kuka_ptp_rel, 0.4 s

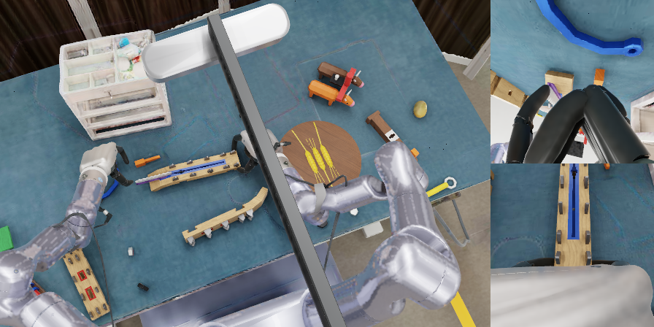R joints 46 -106 20 -81 -27 59 -33, 433 -89 13, 5 70 -71, 100 -6 0, 44, tips -15 94 119, -32 125 144, -31 74 86, -43 74 67, -58 71 57. L joints -56 -86 -20 -70 2 20 52, 484 179 48, -21 -64 -74, 98 -9 -20, 52, tips 23 89 126, 45 129 145, 34 77 77, 47 83 63, 62 81 51. Camera -24 59 1262, 33 -12 -94, -35 -94 0

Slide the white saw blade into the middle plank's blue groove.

R: PTP_REL {A1 0.07, A2 -0.31, A3 0.08, A4 0.02, A5 0.29, A6 0.70, A7 -0.32}
R: GRIP(0.0)
L: PTP_REL {A1 -1.66, A2 -0.94, A3 0.60, A4 -0.38, A5 -1.24, A6 1.87, A7 -0.10}
L: GRIP(59.0)
